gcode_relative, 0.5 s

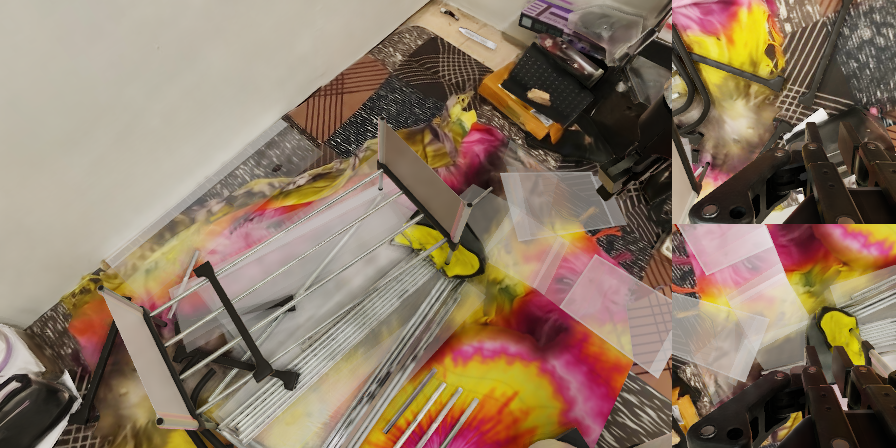R 346 -467 381, -1 -1 -100, 1 100 -1, 16. L 340 456 341, 2 0 -100, 0 100 0, 20. Camera 242 11 890, 40 -20 -90, -44 -90 0

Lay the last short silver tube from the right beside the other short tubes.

T1 G91 G1 X0.0 Y0.0 Z0.0 A0.0 B0.0 C0.0 S15.8
T2 G91 G1 X1.9 Y5.9 Z3.6 A-0.1 B-0.3 C0.9 S19.8
